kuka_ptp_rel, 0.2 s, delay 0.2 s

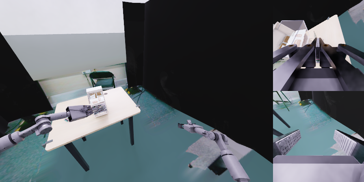R joints -98 96 112 -99 25 44 -13, 610 -434 -33, 75 0 -66, 1 -100 1, 81. L joints 74 62 -65 -101 -32 30 21, 613 340 167, 72 -50 -48, -69 -47 -55, 0. Torso joints 51. Base. Camera 49 -3 705, 84 0 -54, 0 -100 -1

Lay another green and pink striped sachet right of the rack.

L: PTP_REL {A1 -8.06, A2 5.84, A3 4.42, A4 -3.37, A5 10.10, A6 18.97, A7 -6.25}
